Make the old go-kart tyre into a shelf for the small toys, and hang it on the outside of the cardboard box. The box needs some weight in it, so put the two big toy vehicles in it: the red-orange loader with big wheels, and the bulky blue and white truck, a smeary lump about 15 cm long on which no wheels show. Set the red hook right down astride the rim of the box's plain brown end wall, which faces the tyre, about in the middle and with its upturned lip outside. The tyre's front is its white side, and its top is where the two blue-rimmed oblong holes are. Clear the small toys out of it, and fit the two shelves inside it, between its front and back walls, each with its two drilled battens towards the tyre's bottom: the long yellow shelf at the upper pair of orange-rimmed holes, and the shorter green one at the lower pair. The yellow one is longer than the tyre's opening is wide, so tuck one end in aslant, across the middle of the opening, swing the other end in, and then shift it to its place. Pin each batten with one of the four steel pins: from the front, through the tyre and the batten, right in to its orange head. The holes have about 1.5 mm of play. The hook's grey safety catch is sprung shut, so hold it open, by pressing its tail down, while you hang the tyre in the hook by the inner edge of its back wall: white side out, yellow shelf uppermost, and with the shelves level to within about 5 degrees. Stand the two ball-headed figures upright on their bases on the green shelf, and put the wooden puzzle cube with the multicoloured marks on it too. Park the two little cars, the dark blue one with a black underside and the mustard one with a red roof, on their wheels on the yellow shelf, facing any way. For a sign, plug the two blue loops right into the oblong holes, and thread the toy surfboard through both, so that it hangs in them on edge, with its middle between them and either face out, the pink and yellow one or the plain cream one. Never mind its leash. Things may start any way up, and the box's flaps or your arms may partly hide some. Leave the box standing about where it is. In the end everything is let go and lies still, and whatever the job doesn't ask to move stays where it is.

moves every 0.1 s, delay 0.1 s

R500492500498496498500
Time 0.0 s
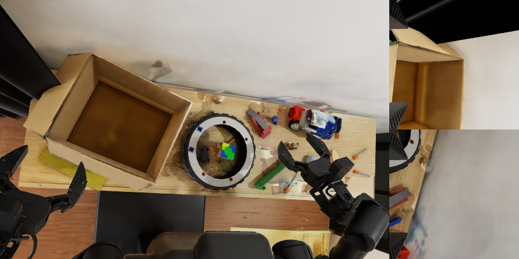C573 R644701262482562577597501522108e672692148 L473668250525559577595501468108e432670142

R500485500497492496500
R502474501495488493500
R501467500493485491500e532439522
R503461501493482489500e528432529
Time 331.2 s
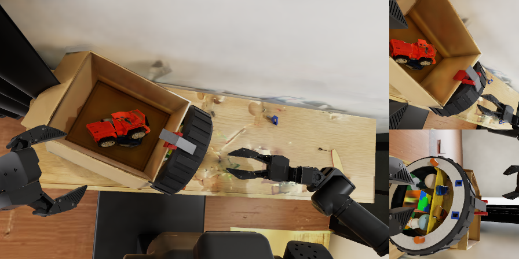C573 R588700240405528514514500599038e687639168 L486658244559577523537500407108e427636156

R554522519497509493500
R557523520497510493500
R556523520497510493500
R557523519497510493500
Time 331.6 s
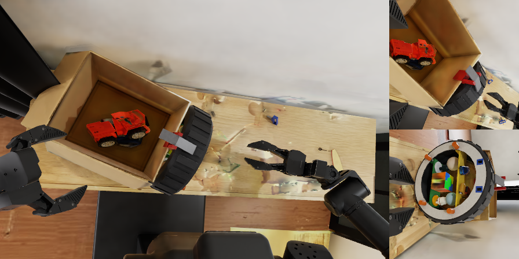C573 R609709248410537524527502596038e686636166 L486658244559577523537500407108e427636156

R557522520497510493500
R557523520497510493500e500500507
R556522520497509493500e501502508
R555523518497509493500
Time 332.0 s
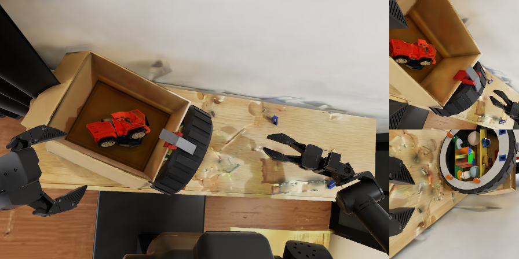C573 R633718256419547535541502591038e686635167 L486658244559577523537500407108e427636156

R556522520498510494500
R556522520497510494500
R556522520497509493500
R548517518498508494500
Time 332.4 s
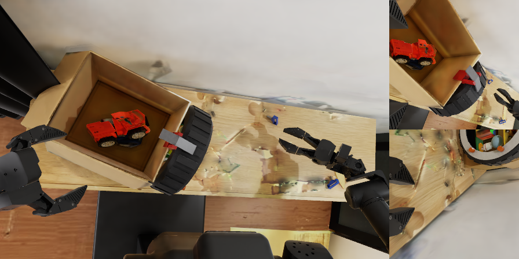C573 R656727264429556543553502585038e687640169 L486658244559577523537500407108e427636156

R539514515499507495500
R527510510499505497500
R519507507499503498500
R510504505
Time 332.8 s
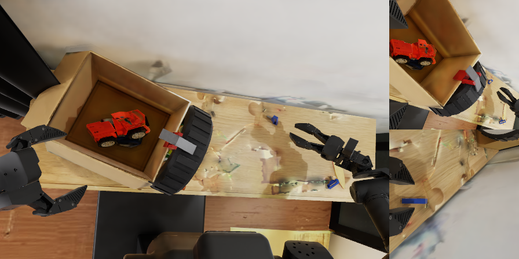C573 R670733269437561548560500580038e688644171 L486658244559577523537500407108e427636156

R505502503
R502500501
hold
hold
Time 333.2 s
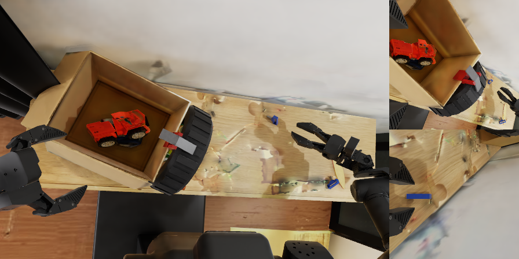C573 R673734270437562548561500579038e688646172 L486658244559577523537500407108e427636156

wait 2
R491509508
R483519514
R485515511
R488512510
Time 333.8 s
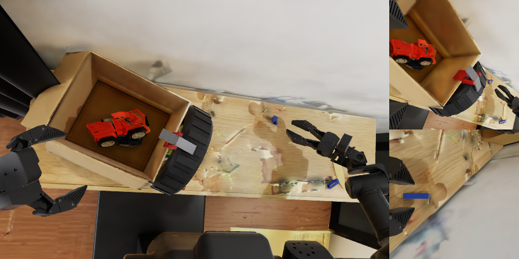C573 R669738273437562548561500579038e688650173 L486658244559577523537500407108e427636156

R489513511
R487514510
R492509507
R494507506
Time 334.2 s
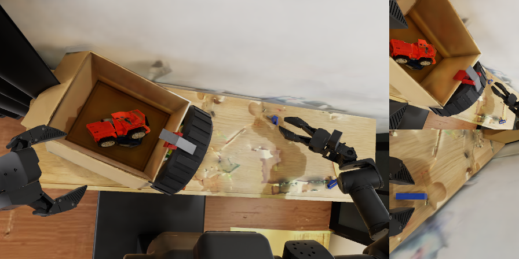C573 R665743276437562548561500580038e688655175 L486658244559577523537500407108e427636156

R495507506
R494506505
R496504504
R497504503
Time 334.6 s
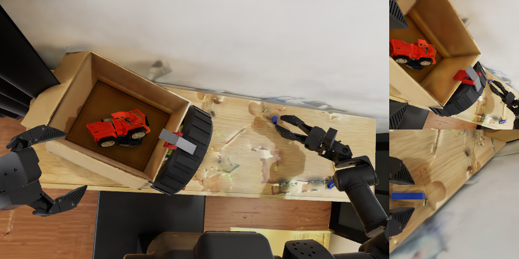C573 R662746278437561548561500579038e688658176 L486658244559577523537500407108e427636156

R497504503
R497504503
R497503503
R497503503
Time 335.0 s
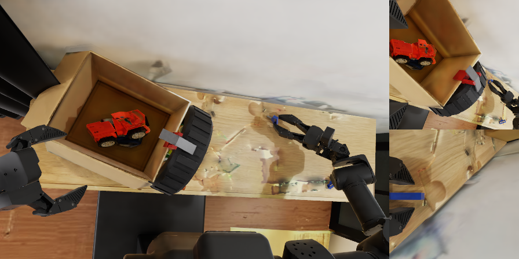C573 R661747279437561548561500580038e687660177 L486658244559577523537500407108e427636156

R499502502
R500501501500500500462
R500501501500500499462
R499500501500500500473
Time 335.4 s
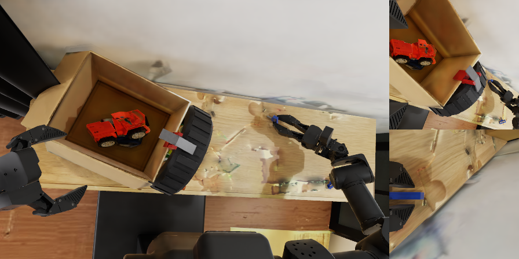C573 R661748280437561548561500579028e687661177 L486658244559577523537500407108e427636156

R499500501500500500490
R500500500500500500490
R500500500500500500490
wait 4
R500485500
R500470500
R501461501
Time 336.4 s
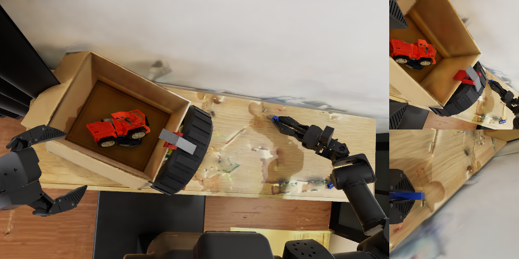C573 R660745279437562548561501579012e688658176 L486658244559577523537500407108e427636156

R500461501
R499477500
R499492501
hold
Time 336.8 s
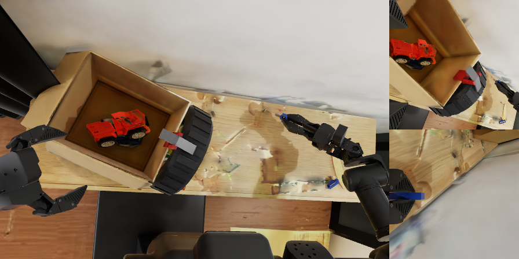C573 R661733280438562548561500580012e688650174 L486658244559577523537500407108e427636156

hold
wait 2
R492496497501500502490
R485491494502500503490
R476487488503498505490
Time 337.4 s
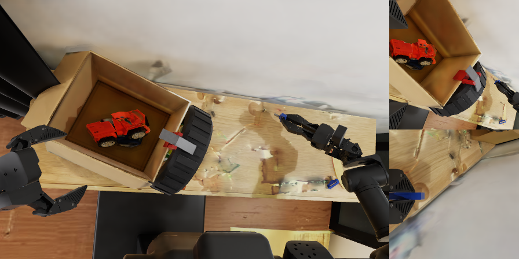C573 R658732279436560549561500579012e688649173 L486658244559577523537500407108e427636156

R469483485504497507490
R459478481504497509490
R452474478505497510490
R449472476506496510490
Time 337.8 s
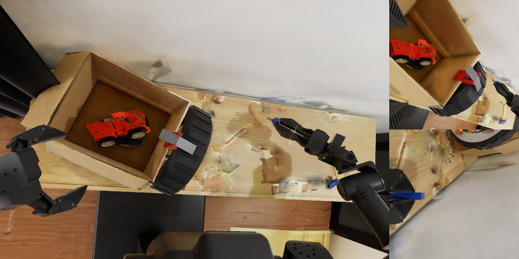C573 R647725275430551550558501581012e688643171 L486658244559577523537500407108e427636156

R449473476506496511490
R449472477506497511490
R449472476505496511490
R449471476506496511490
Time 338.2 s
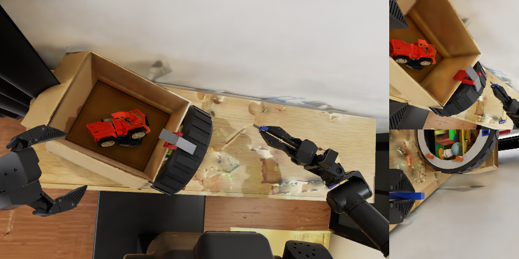C573 R626713266421534551554501584012e687638168 L486658244559577523537500407108e427636156

R449471477506496511490
R448471476506496511490e501502505
R448471477506496511490e501506507
R452474478505496511490
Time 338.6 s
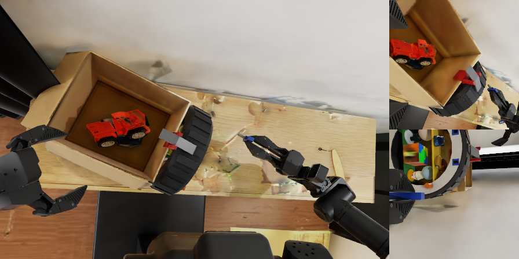C573 R602699256414515549549501587012e687639168 L486658244559577523537500407108e427636156

R456474481505497510490
R465479485504497508490
R472483487503497507490
R481488492502499505490
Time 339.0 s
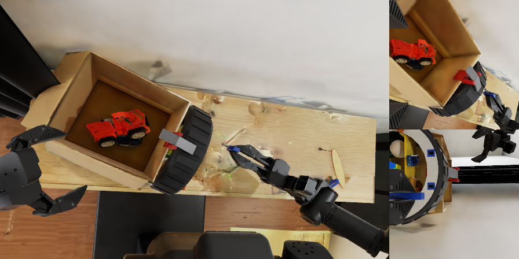C573 R586689249411501545545501589012e688644170 L486658244559577523537500407108e427636156

R486491493502499503490
R492495496
R496498498
R498499499
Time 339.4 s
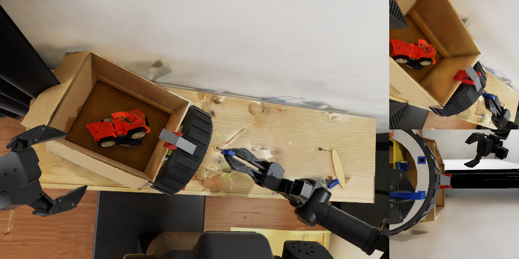C573 R581686247410496544544501590012e688647171 L486658244559577523537500407108e427636156

hold
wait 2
R498499501
R496499502
R495499502
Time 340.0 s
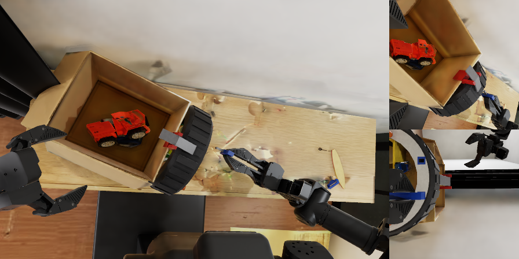C573 R580686247410496544544501590012e688647171 L486658244559577523537500407108e427636156

R496499502
R496498502
R496498502501500501490
R495498502
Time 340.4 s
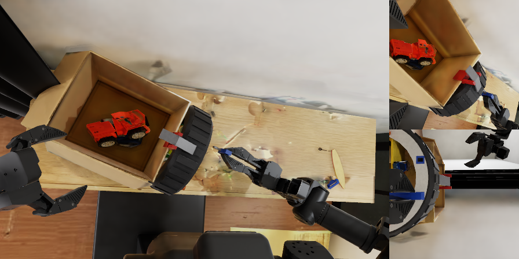C573 R578686247410496544544501590012e688649171 L486658244559577523537500407108e427636156

R496500502
R497499502
R496499502
R495499503
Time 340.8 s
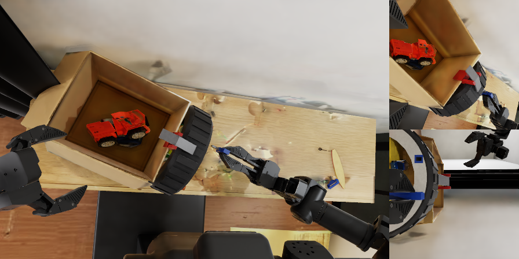C573 R577686248410495544544500590012e688651172 L486658244559577523537500407108e427636156

R496498502
R496498502
R496499503
R497499502
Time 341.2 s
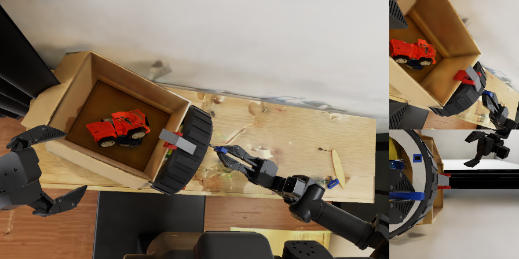C573 R575686249410496544544500590012e688652173 L486658244559577523537500407108e427636156

R497498502
R496499503
R497499502
R497499502
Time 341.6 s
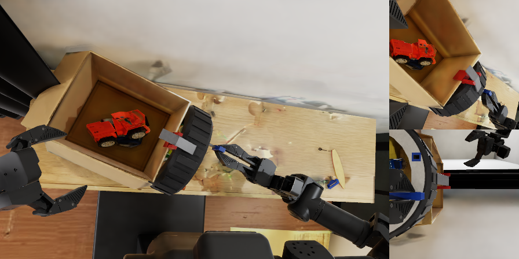C573 R574686250410495544544500590012e688654173 L486658244559577523537500407108e427636156

R496499502
R497499502
R497499502
R496499502
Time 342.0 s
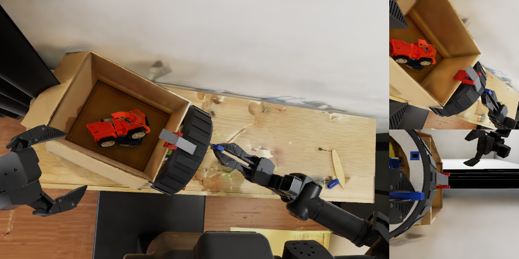C573 R572686250410495544544500590012e688655174 L486658244559577523537500407108e427636156

R495499502
R497499502
R497499502
R496499502
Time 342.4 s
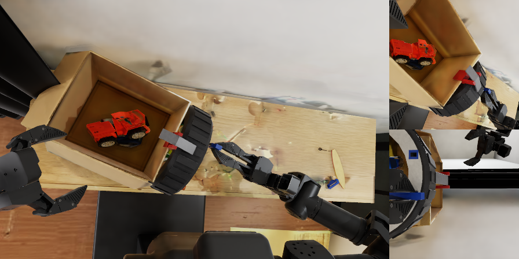C573 R571686251410495544544500590012e688657174 L486658244559577523537500407108e427636156

R495499502
R497499502
R497499502
R496499502
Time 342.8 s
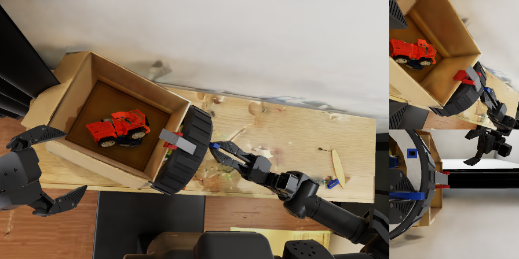C573 R569686252410495544544500590012e688658175 L486658244559577523537500407108e427636156

R495499502
R497499501
R500500500
R500500500
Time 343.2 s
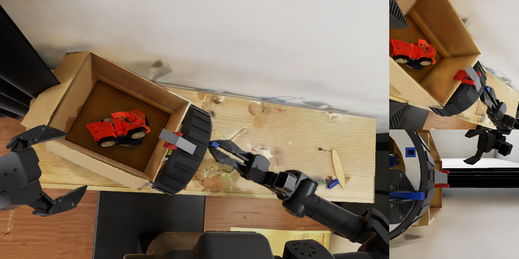C573 R568685253411495544544500590012e688660176 L486658244559577523537500407108e427636156

hold
hold
R500500500500500500518
R500500500500500500518
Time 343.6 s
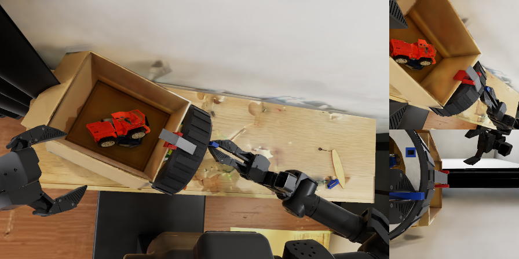C573 R568685253410495544544500590012e688660176 L486658244559577523537500407108e427636156

R500500500500500500515
R500500500500500500506
hold
hold
